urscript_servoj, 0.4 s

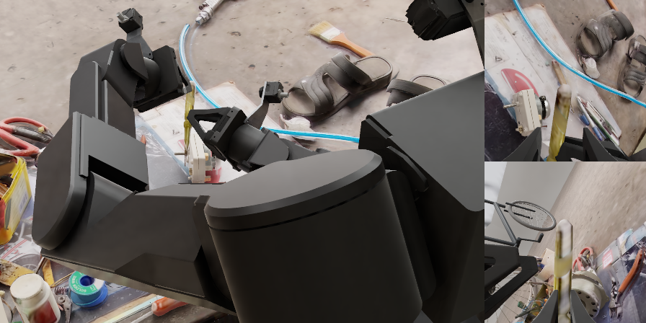R joints -24 -5 20 -56 -64 8 -4, 602 -3 149, 94 35 -2, 16 -47 -87, 9. L joints 54 -9 -45 44 70 -14 -54, 629 13 191, 30 -68 -67, -50 -71 51, 31. Camera -296 421 945, 65 -37 -67, -49 -87 0
servoj([-0.4219, -0.0802, 0.3457, -0.9744, -1.1145, 0.1392, -0.0665]) # right
rq_move(233) # right
servoj([0.9443, -0.1500, -0.7807, 0.7594, 1.2165, -0.2367, -0.9438]) # left
rq_move(176) # left

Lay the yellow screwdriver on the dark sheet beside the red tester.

servoj([-0.4304, -0.0715, 0.3515, -0.9686, -1.1084, 0.1379, -0.0606]) # right
rq_move(247) # right
rq_move(178) # left
